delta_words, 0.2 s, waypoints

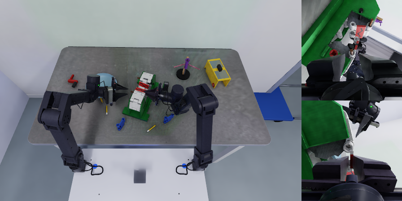R -13 803 547, -97 -1 26, 7 -97 22, 6. L -124 795 541, 93 29 21, 16 -86 48, 27. Camera 928, 2 85 52, 100 -2 0

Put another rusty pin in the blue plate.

R down 1 tipaway 0 close 6 L right 15 down 2 away 1 tipaway 0 open 1
